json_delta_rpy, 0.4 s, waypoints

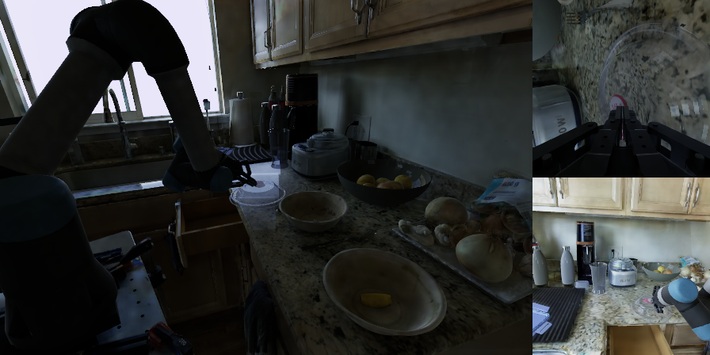R 560 283 59, 73 -24 -64, -61 20 -77, 1. Camera 98 -480 424, 53 77 -37, 81 -58 -4

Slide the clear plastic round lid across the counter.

{"arm": {"position": {"x": -9.2, "y": 5.8, "z": -1.0}, "rotation": {"roll": -0.1, "pitch": 0.4, "yaw": 0.3}, "grip": 0.00}}
